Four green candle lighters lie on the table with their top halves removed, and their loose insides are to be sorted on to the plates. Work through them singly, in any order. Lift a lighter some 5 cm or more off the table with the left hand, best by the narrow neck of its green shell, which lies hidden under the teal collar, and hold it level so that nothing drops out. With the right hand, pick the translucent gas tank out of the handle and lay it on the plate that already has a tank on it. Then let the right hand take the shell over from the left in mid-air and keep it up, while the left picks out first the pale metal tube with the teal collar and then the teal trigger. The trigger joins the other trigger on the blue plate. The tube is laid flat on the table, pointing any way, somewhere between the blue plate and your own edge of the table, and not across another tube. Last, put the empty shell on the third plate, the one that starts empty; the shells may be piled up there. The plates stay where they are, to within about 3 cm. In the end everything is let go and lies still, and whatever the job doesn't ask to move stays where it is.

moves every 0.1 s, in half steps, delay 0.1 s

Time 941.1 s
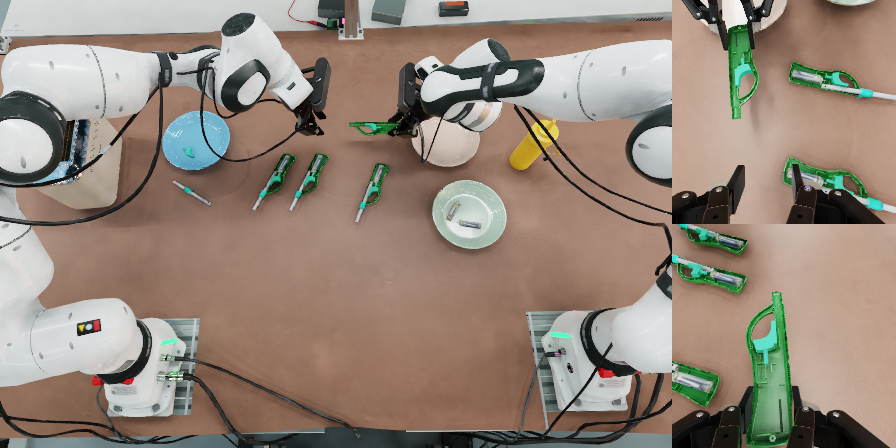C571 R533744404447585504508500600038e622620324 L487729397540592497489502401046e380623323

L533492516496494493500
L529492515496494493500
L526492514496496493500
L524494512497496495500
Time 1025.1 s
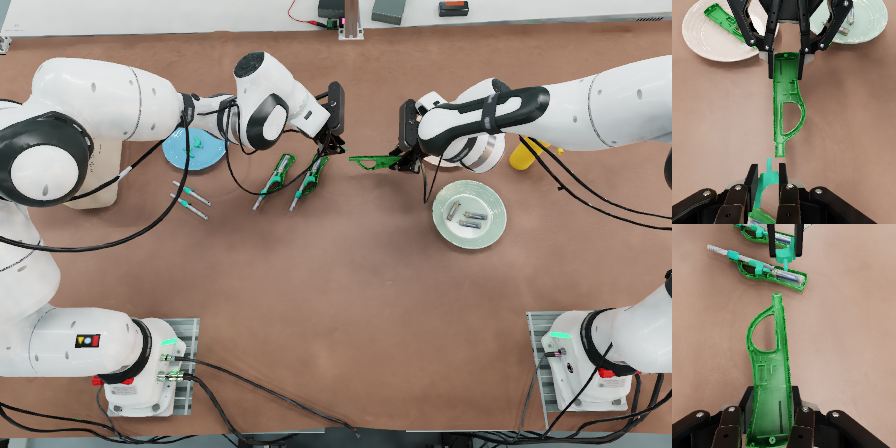C571 R533743377448586503506500600037e622609314 L495732383548588499499500400022e392614315

L438478516499516498490
L428478517499520498490
L442478515499516498490
L437480519499516496490
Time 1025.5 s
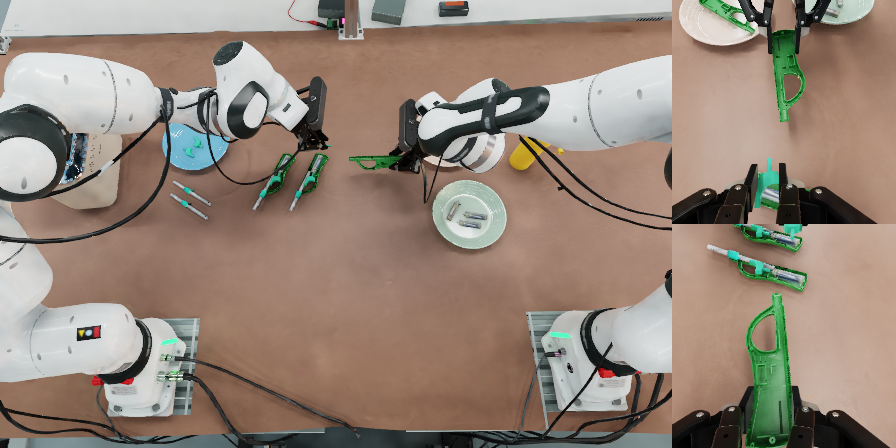C571 R533743377448586503506500600037e622609314 L486732385548588496492499400022e386614315

L435480519501518496490
L427482521501520496490
L445482518501516496490
L442484521499516496490
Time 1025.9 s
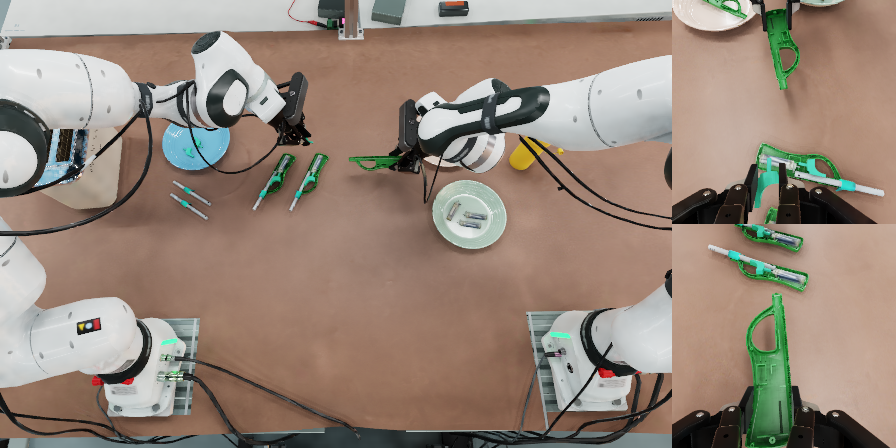C571 R533743377448586503506500600037e622609314 L475731388547588492484499401022e379613315

L440484522499516496490
L430486526499520496490
L447482528501516496490
L445484533501516496490
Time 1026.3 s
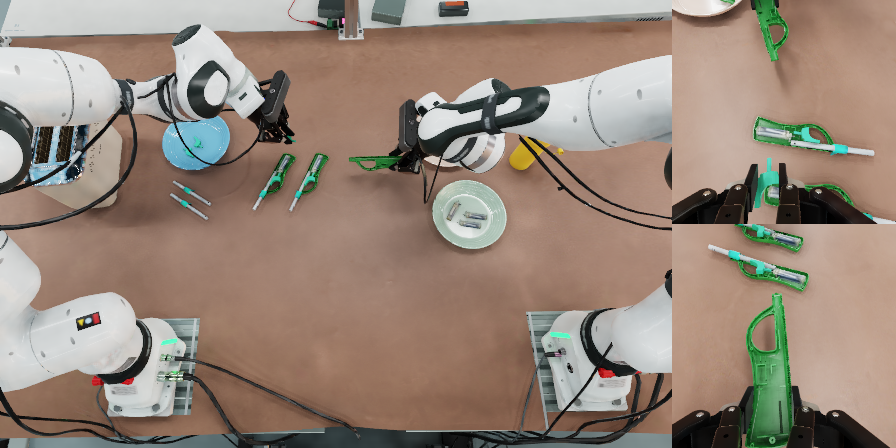C571 R533743377448586503506500600037e622609314 L463732389546588487477498403022e374613314

L441486536501518496490
L431490539501520496490
L447492536501516496490
R509496504 L442498540501518496490
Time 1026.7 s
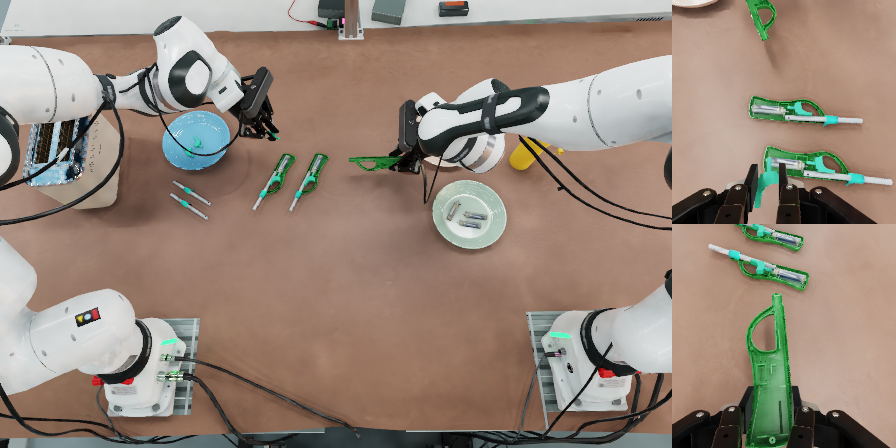C571 R533743377448586503506500600037e622609314 L451731392545588483469498405022e369613314

R520492505 L439504543501520496490
R529490507500498500490 L427510546501522496490
R526490504 L445508543500518494490
R537484507500488500490 L442510546500518494490
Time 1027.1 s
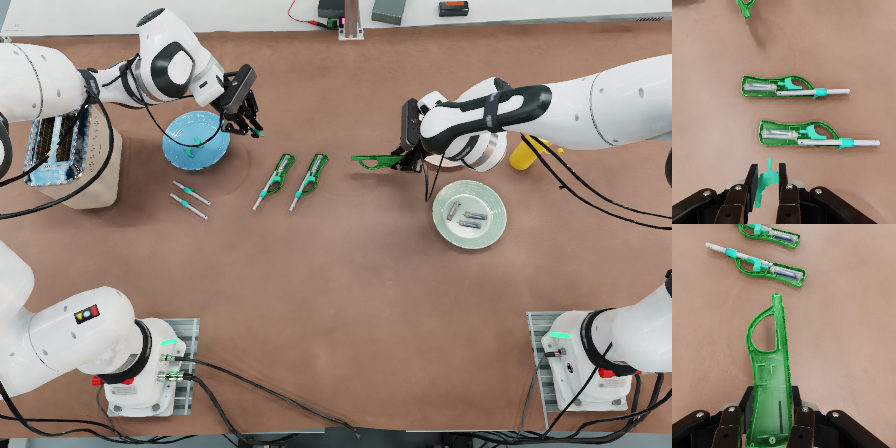C571 R535743378448586503507501600037e624609314 L440732394544588480461498408022e365615314

R546478509502480499490 L439514545500518494490
R555474514502474499490 L428516548501522496490
R545474515502478499490 L445512543501516496490
R550474524502476499490 L441516544501518496490
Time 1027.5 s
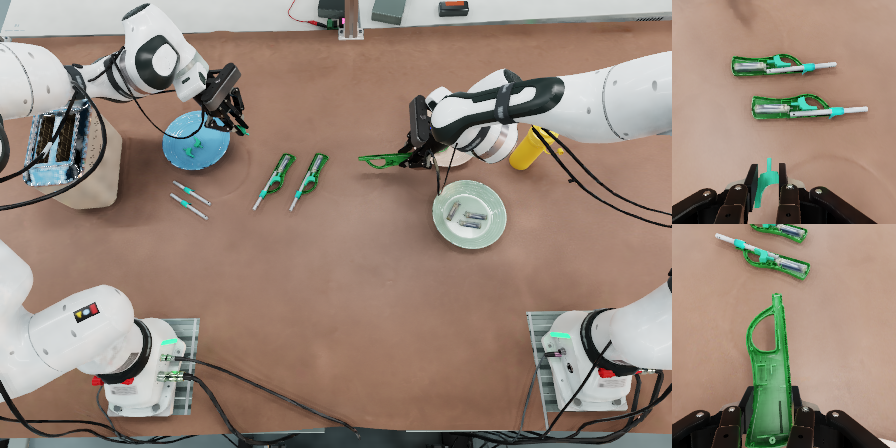C571 R540743380448586498499501600037e626608315 L431734397543587476455498411022e362618316

R554474531504470499490 L437520545501518496490
R560474540504466499490 L425526546501522496490
R548476535504472501490 L443520544501516496490
R550480541502472501490 L441526544500518494490
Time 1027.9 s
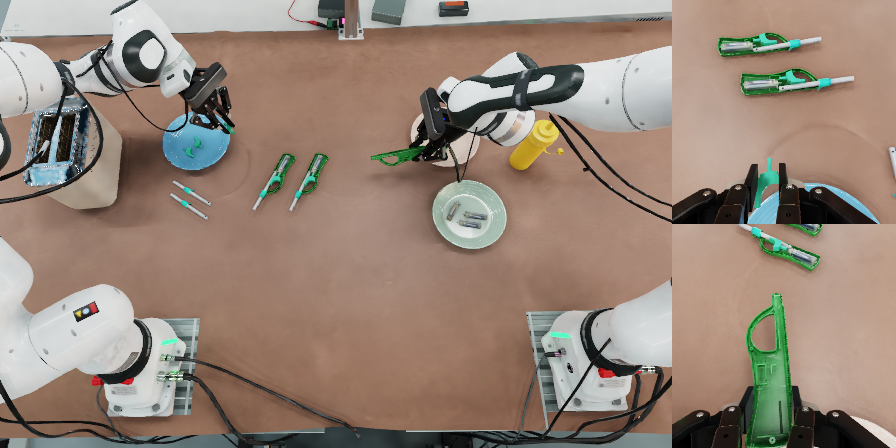C571 R550740384450586491484501599037e631607315 L419738400540587473447498415022e359622318

R551482545502468501490 L439534543500518494490
R554486550502464499490 L429540545501522496490
R560492563502460501490 L427548546501518496490
R562500573502458501490 L431554545501514496490
